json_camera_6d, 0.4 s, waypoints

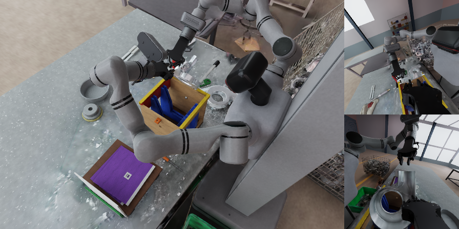R -12 -202 996, -49 87 3, -87 -49 9, 4. L -13 -169 855, 47 -21 86, 62 77 -15, 26. Camera 1090, 0 -56 -83
{"right": {"position": [-0.012, -0.202, 0.996], "rotation": [-0.090, -0.017, -0.996, -0.866, -0.492, 0.087], "gripper": 0.004}, "left": {"position": [-0.013, -0.169, 0.855], "rotation": [0.630, -0.602, -0.491, 0.617, 0.772, -0.154], "gripper": 0.026}}

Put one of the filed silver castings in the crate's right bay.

{"right": {"position": [-0.024, -0.198, 0.991], "rotation": [-0.138, -0.048, -0.989, -0.848, -0.511, 0.143], "gripper": 0.000}, "left": {"position": [-0.014, -0.170, 0.855], "rotation": [0.629, -0.603, -0.491, 0.618, 0.770, -0.155], "gripper": 0.026}}
